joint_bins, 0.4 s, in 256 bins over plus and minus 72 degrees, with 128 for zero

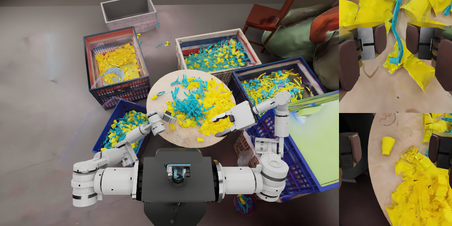R joints 143 -61 79 81 -99 118 -63, 387 -286 173, -5 64 -76, 100 8 0, 101. L joints -115 -103 152 -107 -3 107 -36, 531 20 39, 37 -26 -89, -54 -84 2, 37. Camera -102 27 1354, 46 1 -89, 0 -100 -1

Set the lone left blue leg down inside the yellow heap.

128 128 128 128 128 128 128 255 128 129 130 128 128 127 127 91
